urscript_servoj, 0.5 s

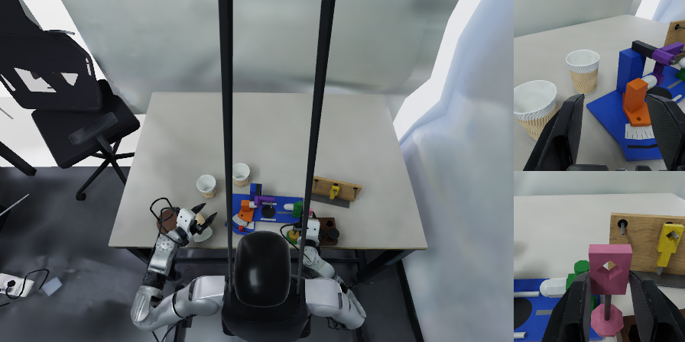R joints 2 -33 21 -55 41 35 -57, 271 -140 134, 98 -9 -18, -9 -100 3, 24. L joints 19 63 16 -21 -59 4 -34, 271 186 155, 76 -62 -17, -63 -78 1, 47. Camera -117 3 1061, 51 3 -86, 3 -100 -2
servoj([0.0316, -0.5762, 0.3603, -0.9582, 0.7223, 0.6133, -0.9933]) # right
rq_move(179) # right
servoj([0.3319, 1.1007, 0.2814, -0.3602, -1.0237, 0.0697, -0.5932]) # left
rq_move(110) # left

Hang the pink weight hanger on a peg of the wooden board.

servoj([0.2182, -0.7774, -0.0109, -0.7975, 0.9157, 0.3790, -0.7281]) # right
rq_move(214) # right
rq_move(108) # left
